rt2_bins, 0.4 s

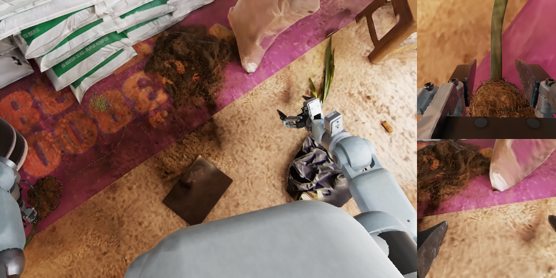R 425 -336 229, 79 21 -58, 26 -96 2, 101. L 245 632 94, -36 20 -91, 50 87 -1, 42. Camera 110 21 1199, 25 -6 -97, -23 -97 0

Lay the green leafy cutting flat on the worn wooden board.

0 128 128 128 128 128 128 0 135 125 160 122 121 125 149
